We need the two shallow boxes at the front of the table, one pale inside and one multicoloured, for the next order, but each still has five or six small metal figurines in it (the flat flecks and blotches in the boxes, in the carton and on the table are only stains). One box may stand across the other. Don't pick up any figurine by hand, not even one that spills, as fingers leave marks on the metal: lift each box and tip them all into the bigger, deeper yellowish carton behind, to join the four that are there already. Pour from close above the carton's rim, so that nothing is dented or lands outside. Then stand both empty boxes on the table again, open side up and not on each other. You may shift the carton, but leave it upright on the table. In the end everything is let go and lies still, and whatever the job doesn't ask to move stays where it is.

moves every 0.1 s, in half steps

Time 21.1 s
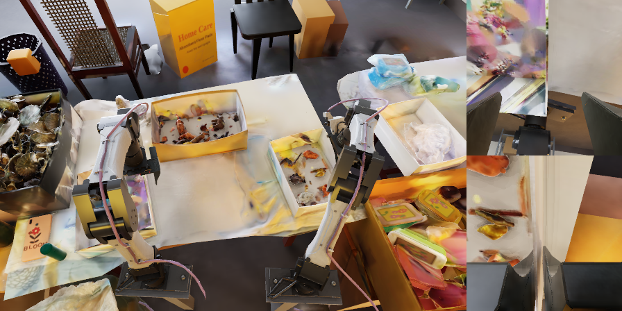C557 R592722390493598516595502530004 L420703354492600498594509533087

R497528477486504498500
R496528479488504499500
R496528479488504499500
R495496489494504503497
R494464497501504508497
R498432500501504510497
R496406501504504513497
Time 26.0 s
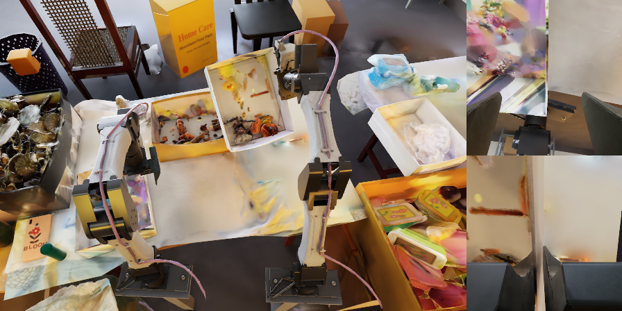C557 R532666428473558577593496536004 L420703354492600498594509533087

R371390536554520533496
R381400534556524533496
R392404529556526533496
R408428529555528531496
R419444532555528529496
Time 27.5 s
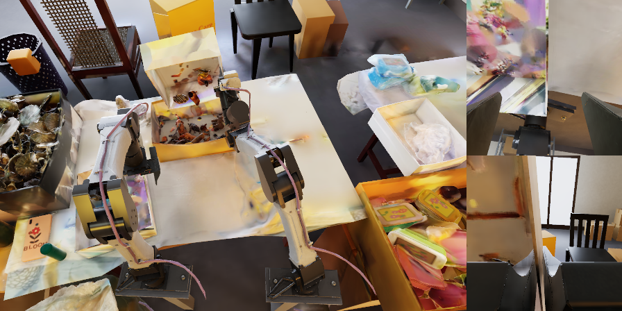C557 R486655442481445582598495520004 L420703354492600498594509533087

R494500485541500511497
R495508489537498509497
R497500490532498506497
R501498494526500505497
R498498498514498502497
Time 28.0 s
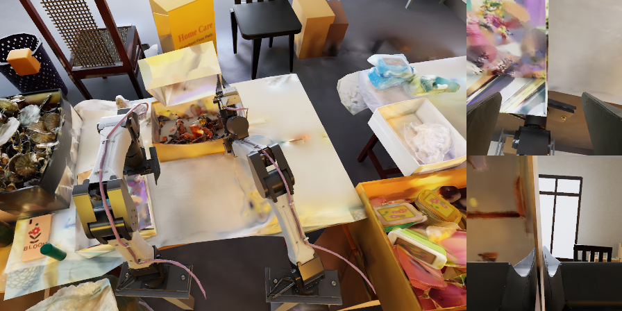C557 R483657439479429567597493523004 L420703354492600498594509533087

R494500497506496499497
hold
hold
R508502503501504506497
R511502505501506506497
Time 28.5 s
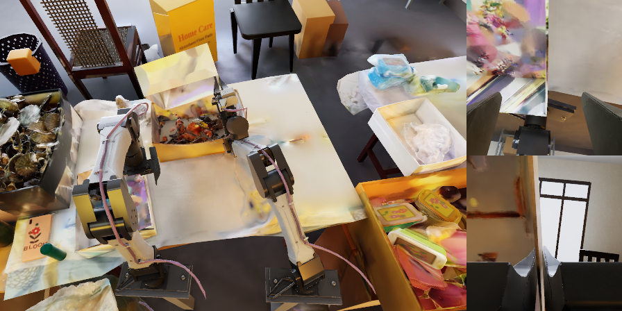C557 R481656438474428564596489527004 L420703354492600498594509533087

R511502505501506506497
R511502505501506508497
R511502505499506508497
R513502506499506508497
R513502506501506508497
R513502506501506508497
R513502506499506506497
R513504508499506506497
R513502506499506506497
R534500498485508506497
R556498491471512505497
R583478468451514502497
R610426445449516504497
R624390425451518508497
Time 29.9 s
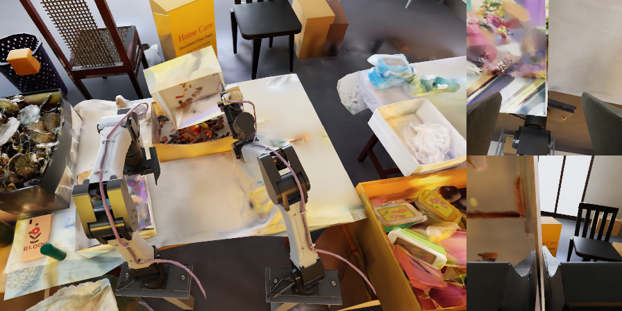C557 R489664434470459586595487527004 L420703354492600498594509533087

R623384418454516511497
R610404421454512511497
R600426428453508508497
R597460431449506506497
R595472433449504506497
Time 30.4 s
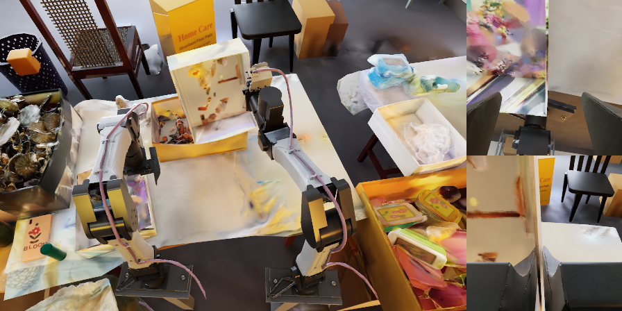C557 R511657419476506597597493524004 L420703354492600498594509533087

R591472435453502502497
R591468433458500499497
R591488433458496497497
R591512435454494494497
R590542439451490492497
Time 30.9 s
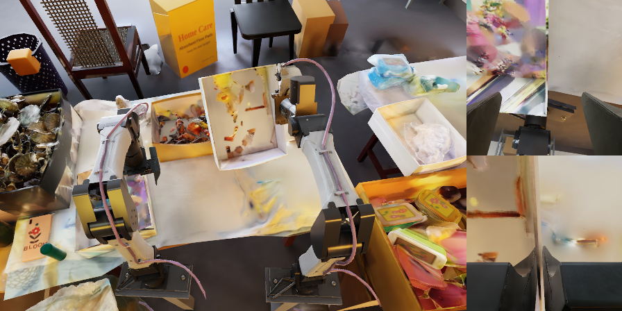C557 R533667402479553583597501524004 L420703354492600498594509533087

R590562443451488490497
R587576450453486490497
R585594450451484488497
R582616442445486485497
R582628436444486483497
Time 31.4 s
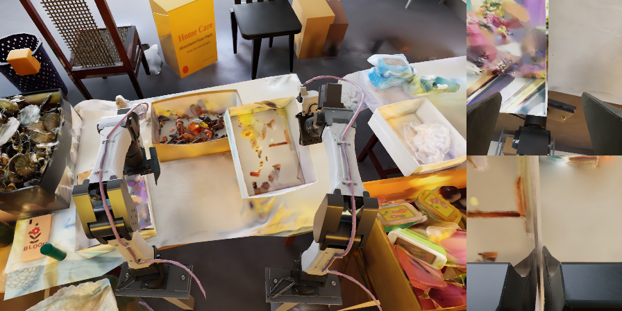C557 R552687386481584551596506526004 L420703354492600498594509533087

R574636443444488479497
R568648442440490477497
R547662449435496474497
R532664456435502472497
R522640468455502476497
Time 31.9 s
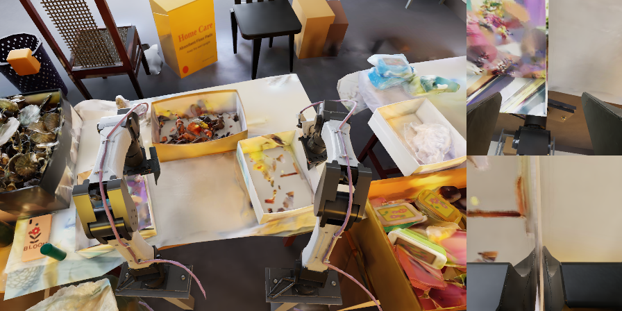C557 R562715377490598515596506527003 L420703354492600498594509533087

R513614475474502483497
R508572487489502489497
R506552487491502493497
R504544480489502493539
R504544480489502493539
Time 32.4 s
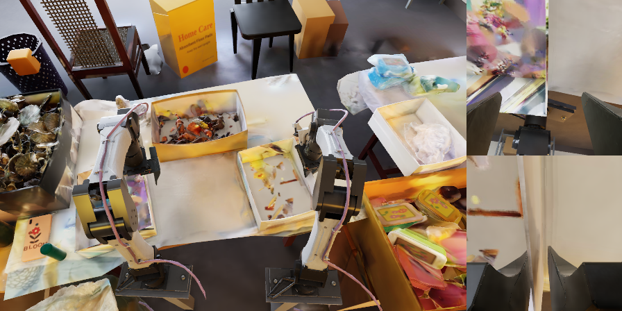C557 R562723377493599513596504527028 L420703354492600498594509533087

R503538478487502494527
R504528484489502495500
R504526486491502495500
R504526486491502495500
R504526486491502495500
R509488495495502491523
R513450506501502488523
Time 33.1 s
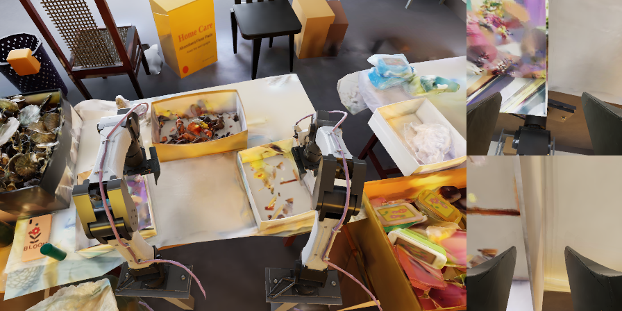C557 R562724375493599510596504527058 L420703354492600497594509533087

R511406509503502490535
R509372523509500491523
R507390523509500493513
R506422521507500493500
R501450512508500499500
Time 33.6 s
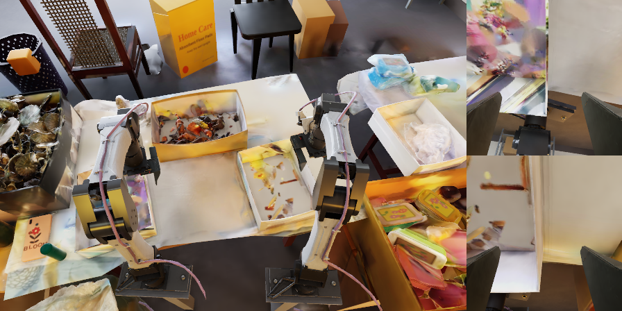C557 R563706377495599510596502526087 L420703354492600497594509533087

R497462512510502503500
R497474508510502503500
R497476508508502501500
R499478506508502501500
R501478506508502501500
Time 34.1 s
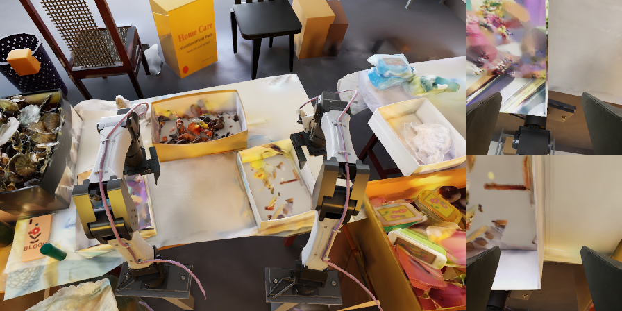C557 R563705377494599510596503526087 L420703354492600497594509533087

R501478506506502499500
R501478506506502499500
R503478506506502499500
R501478504506502499500
R501478504506502499500
R501480504506502499500
R501480504506502499500
R501480504506502499500
R501480504506502499500
R501480504506500499500
R501480504506500499500
R502482502
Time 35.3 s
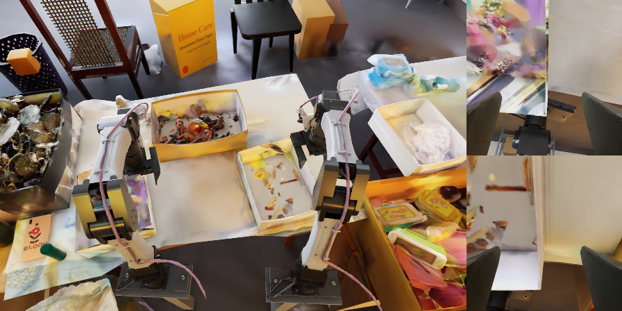C557 R563705377494599511596503526087 L420703354492600497594509533087

R502482502
R502482502
R502482502
R502484500
R502486500
R502486500
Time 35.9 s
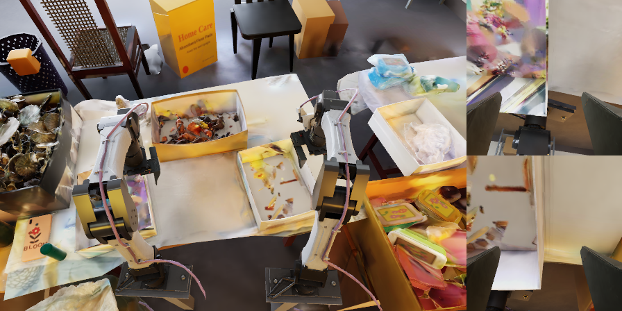C557 R563704378494599512597503526087 L420703354492600497594509533087

R502486500
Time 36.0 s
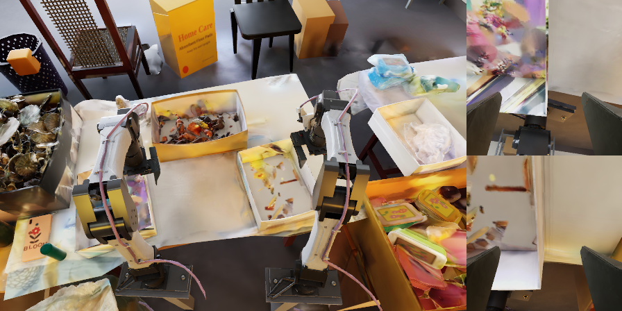C557 R563704378494599512597503526087 L420703354492600497594509533087

done
